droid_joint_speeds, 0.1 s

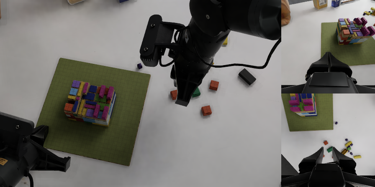R joints 40 101 -56 7 46 -40, 283 -144 72, 6 11 -99, 86 -51 -1, 26. L joints -32 103 -15 1 -43 2, 271 132 13, 62 -40 -68, -54 -84 0, 0. Camera 8 -3 688, 39 -9 -92, -27 -96 -2

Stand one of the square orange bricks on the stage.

[-0.31, -0.05, 0.24, 0.03, -0.13, -0.27, 0.72, -0.03, -0.04, 0.01, -0.03, 0.03, 0.01, 1.00]
